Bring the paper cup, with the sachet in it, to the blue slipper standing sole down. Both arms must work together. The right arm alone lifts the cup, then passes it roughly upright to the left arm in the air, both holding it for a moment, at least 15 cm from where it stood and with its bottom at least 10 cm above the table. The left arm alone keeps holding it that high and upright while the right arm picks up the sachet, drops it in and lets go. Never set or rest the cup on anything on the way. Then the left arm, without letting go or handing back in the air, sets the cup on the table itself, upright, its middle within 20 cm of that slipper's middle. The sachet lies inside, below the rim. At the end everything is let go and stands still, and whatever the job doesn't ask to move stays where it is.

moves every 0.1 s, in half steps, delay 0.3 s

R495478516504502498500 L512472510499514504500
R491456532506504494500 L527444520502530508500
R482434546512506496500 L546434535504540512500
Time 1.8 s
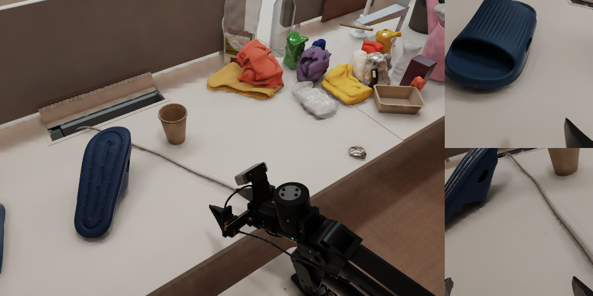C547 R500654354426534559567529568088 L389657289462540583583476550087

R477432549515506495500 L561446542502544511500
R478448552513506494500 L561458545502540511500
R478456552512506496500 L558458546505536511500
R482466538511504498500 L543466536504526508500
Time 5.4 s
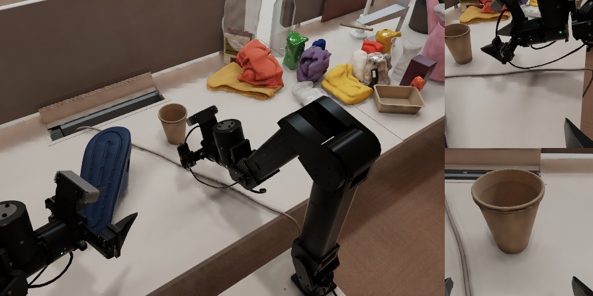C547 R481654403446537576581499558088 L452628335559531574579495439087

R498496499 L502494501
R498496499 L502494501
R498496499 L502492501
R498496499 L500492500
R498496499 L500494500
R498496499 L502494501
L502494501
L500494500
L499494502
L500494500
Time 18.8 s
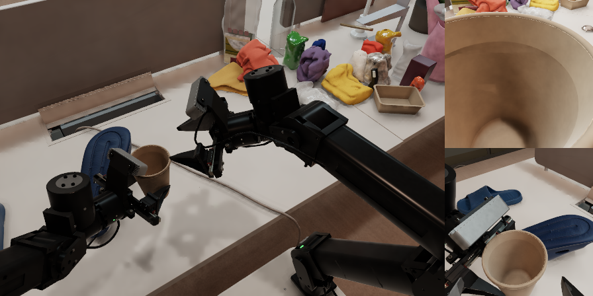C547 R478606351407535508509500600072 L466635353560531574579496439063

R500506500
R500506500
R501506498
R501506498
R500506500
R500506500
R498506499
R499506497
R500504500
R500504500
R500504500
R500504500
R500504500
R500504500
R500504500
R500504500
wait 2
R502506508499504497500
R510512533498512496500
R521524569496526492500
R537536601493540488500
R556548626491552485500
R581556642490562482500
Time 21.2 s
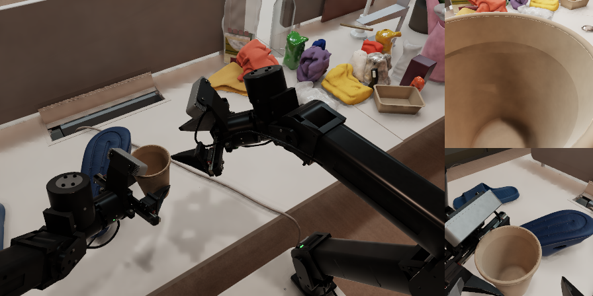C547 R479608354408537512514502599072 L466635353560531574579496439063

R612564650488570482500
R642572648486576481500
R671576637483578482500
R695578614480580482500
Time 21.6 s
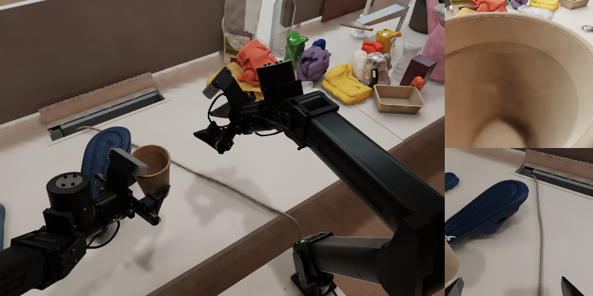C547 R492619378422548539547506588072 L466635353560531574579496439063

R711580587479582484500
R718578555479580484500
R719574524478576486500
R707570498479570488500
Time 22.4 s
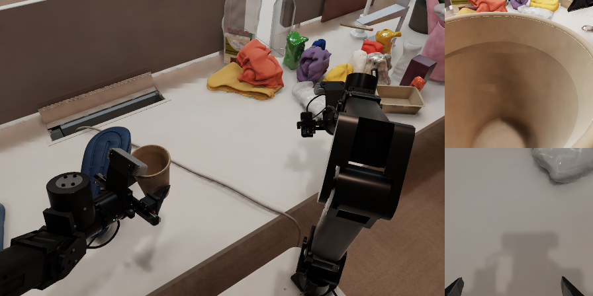C547 R567650405495576564600504503072 L466635353560531574579496439063

R558516478495520497500
R525504490498510499500
R510498499
R506498502
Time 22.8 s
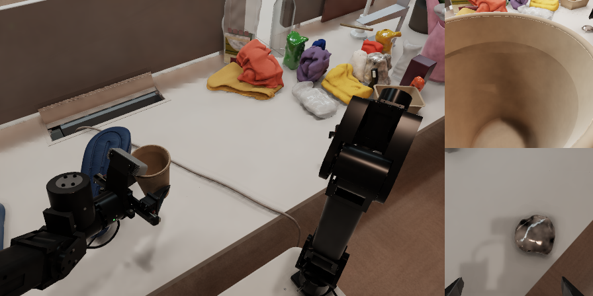C547 R589658397514582555597500476072 L466635353560531574579496439063

R506498502
R506496502
R506496502
R506496502
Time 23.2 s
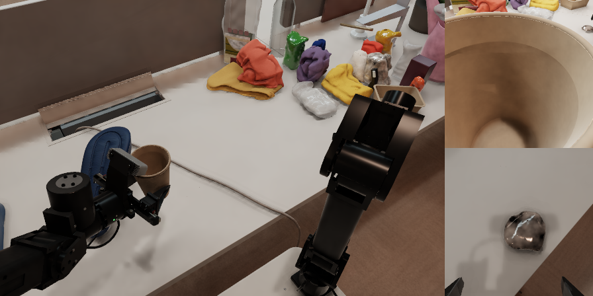C547 R591659397515583554596500473072 L466635353560531574579496439063

R506496502
R506496502
R504496501
R503496499
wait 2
R509518508501500498495
R515540517501500498495
R516556520
R515556522
R514544526
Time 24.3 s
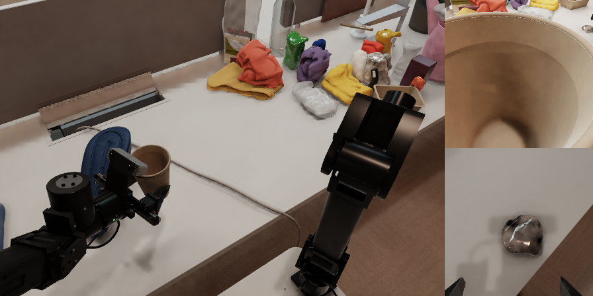C547 R592661398516582555596500473069 L466635353560531574579496439063

R512536529
R510526528
R510520525
R505516515
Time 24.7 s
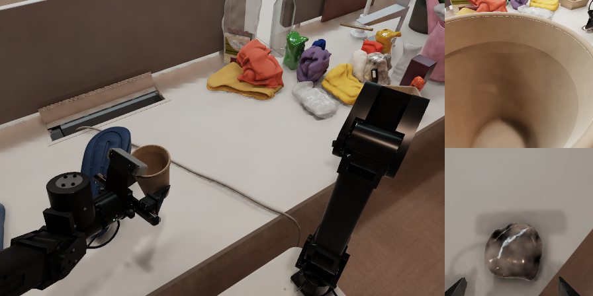C547 R595671402516583554596500473067 L466635353560531574579496439063

R502514508
R498510499499500502465
R494504494496500502465
R494504491495500504480
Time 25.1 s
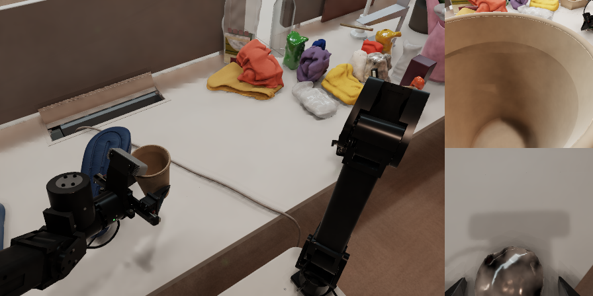C547 R597674406517581556596499473067 L466635353560531574579496439063

R494502491495500504486
R489482483496500502486
R485462476497500501486
R484446466
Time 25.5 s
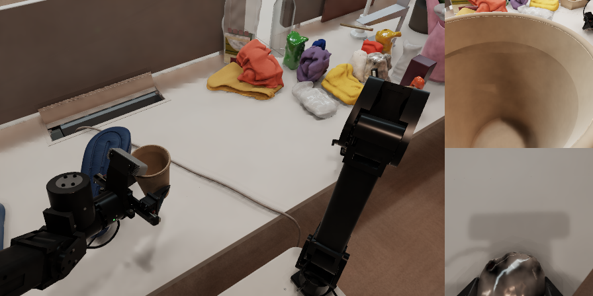C547 R597674407517581556596499473048 L466635353560531574579496439063

R481444456
R482426462
R484408473
R488438485
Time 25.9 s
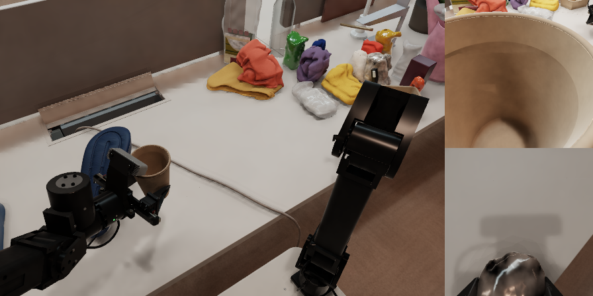C547 R595665403517581556596499472048 L466635353560531574579496439063

R489482491497496505490
R491508492497498505490
R492504497
R496502499
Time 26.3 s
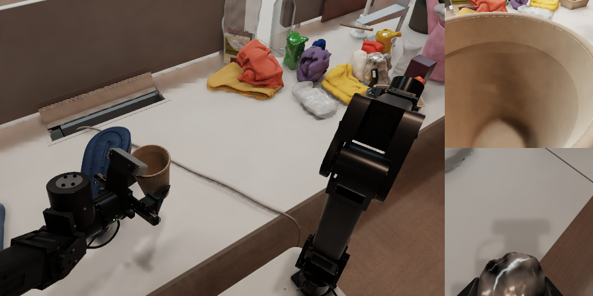C547 R594651399518581556596498472048 L466635353560531574579496439063

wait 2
R491498503500496500490
R478494512500490500490
R455488525499482502490
R431478536499474502490
R406474541501466503490
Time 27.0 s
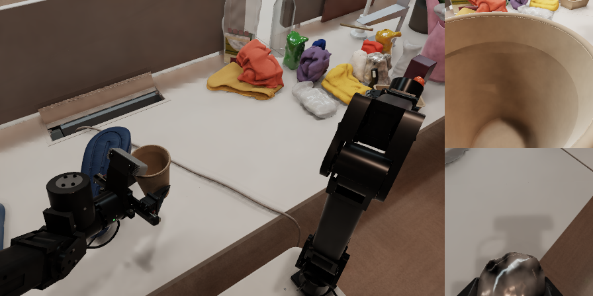C547 R592652399516582555596499473048 L466635353560531574579496439063

R383470543499460502490
R364462540499456502490
R347456533502450501490
R332454519500446500490
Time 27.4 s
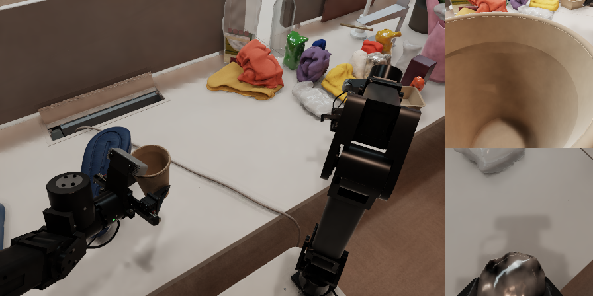C547 R579648406506582557599499490048 L466635353560531574579496439063

R319450503499442502490
R310446483499440502490
R308446460499440502490
R310444439499438502490
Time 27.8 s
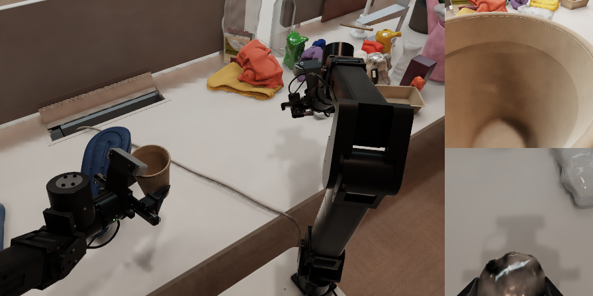C547 R548639413487581557597499524048 L466635353560531574579496439063

R319444419501438503490
R332444399501438503490
R348446385499438502490
R366448376499440502490
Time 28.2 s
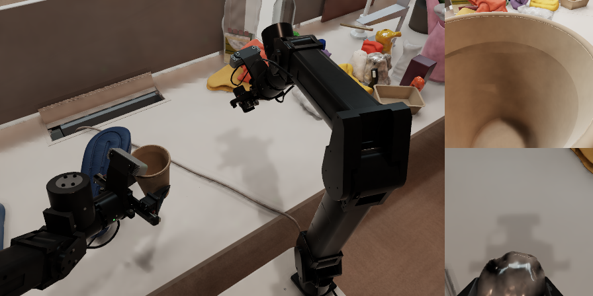C547 R511628407465580548580499560048 L466635353560531574579496439063

R388450369499444502490
R408454367499448502490
R426458372499452502490
R444464382499458502490
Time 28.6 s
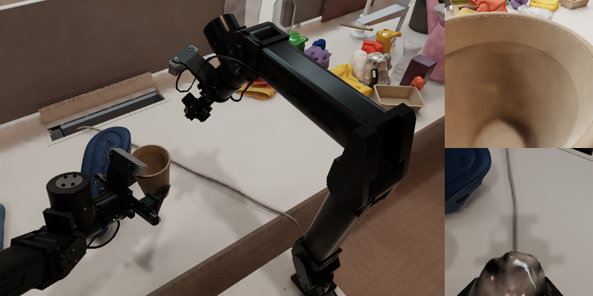C547 R478616382446579528545499589048 L466635353560531574579496439063

R461468395499464502490
R475474414500470500490
R484482437498478499490
R493490460498486499490
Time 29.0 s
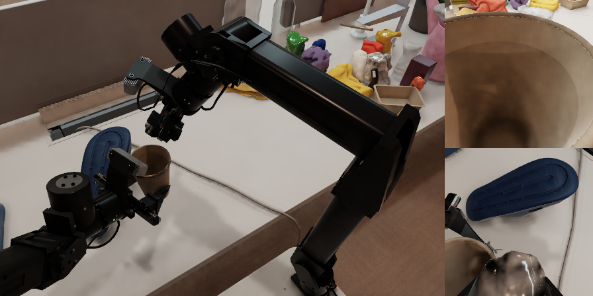C547 R465608360438578512519499598048 L466635353560531574579496439063

R499498480498492499490
R501502491
R502500494
R501500496
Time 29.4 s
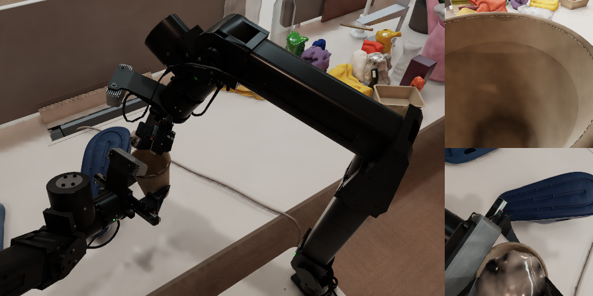C547 R463605353437578507510499600048 L466635353560531574579496439063

R499500494
R501500496
R501500496
R501500496
R499502494
R501502496
R501502496
R501502496
R501502496
R499502494
R501502496
hold
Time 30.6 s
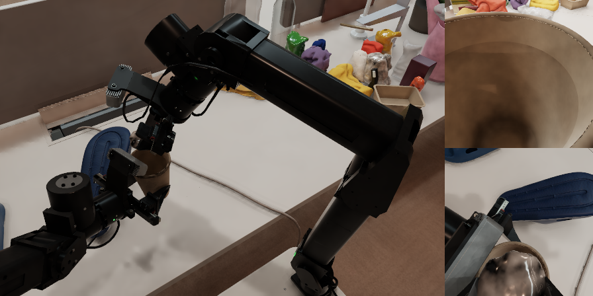C547 R463605352437578506509499600048 L466635353560531574579496439063

hold
R499532497
R499562497
R494554501
R492518504502500504514
R493496503504500505513
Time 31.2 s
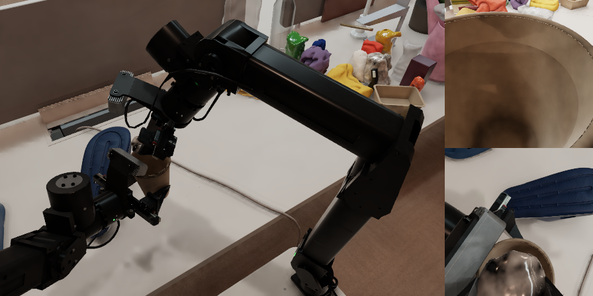C547 R464610351439579505508500600048 L466635353560531574579496439063

R497494501502500504509
R496496495
R496496495
R496498495
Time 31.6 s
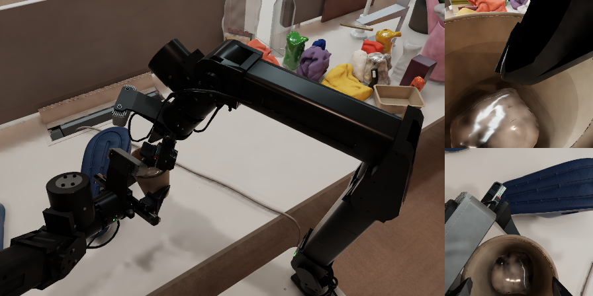C547 R463614352438579506509499600059 L466635353560531574579496438063

R496498495
R496498495
R497496493
R497498493
R497498493
R496498495
R496498495
R497498493
R497498493
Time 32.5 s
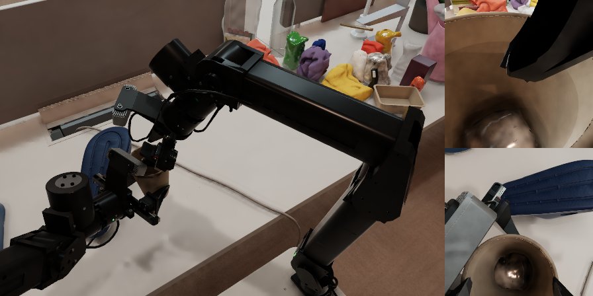C547 R463614352438578506509499600060 L466635353560531574579496439063

R497498493
R496498495
R497498493
R499498494
R498498496
R496498495
R496498495
R498498496
R498498496
R497498493
R497498493
R496498495
R498498496
R499498494
R496498495
R496498495
R497498493
R498498496
R510470499
R522442503
R545424501
R563426496
R544460495498500496528
R518494498498500496528
R505510503499500494515
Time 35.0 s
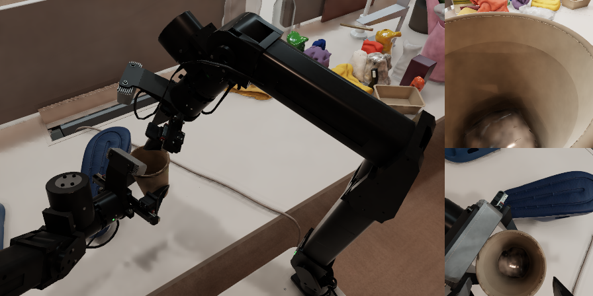C547 R468602353436576506508499600060 L466635354559531575579496439063

R502508504
R502506504
R504504505
R502504504
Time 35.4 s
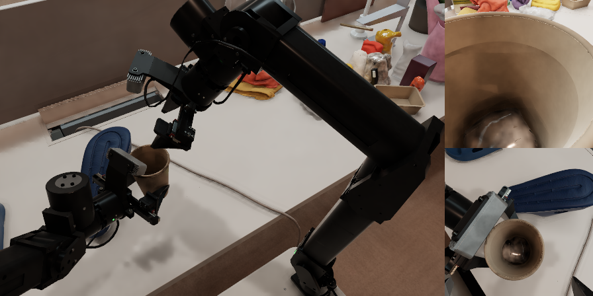C547 R471598352436577505508500600087 L466635354559531575579496439063

R502504504
R502504504
R502504504
R502504504
R504502505
R502502504
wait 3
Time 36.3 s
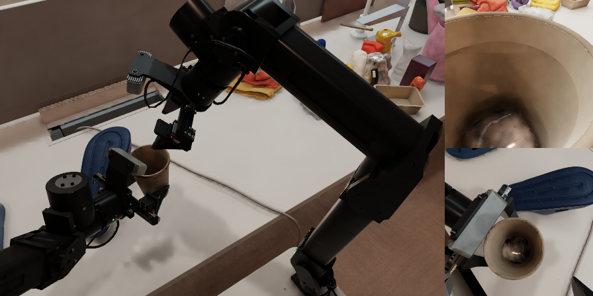C547 R472599352437578505508500600087 L466635353559531574579496439063

L494502501498496499490
L479508503497488501490
L453518502497474501490
L425524501496460502490
L402522500499448502490
L385524493499440502490
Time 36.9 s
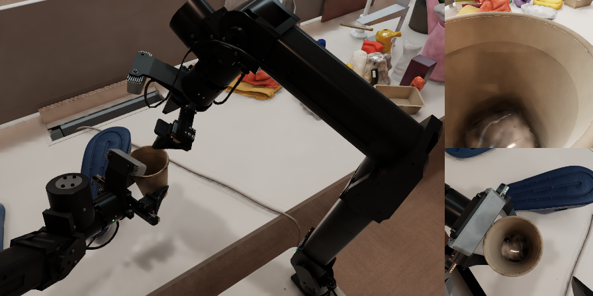C547 R472599352437578505508500600087 L463638353555533577582495443063

L371528482500432500490
L362526469500428500490
L358522457503426499490
L360520444504426501490
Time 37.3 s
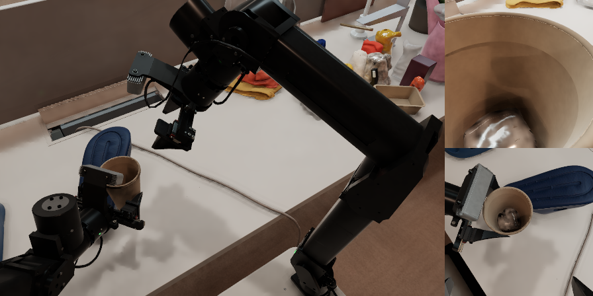C547 R472599352437578505508500600087 L447644351529536589595496470063

L366518431506430502490
L376512426509434501490
L393508427509440501490
L413504433509448501490
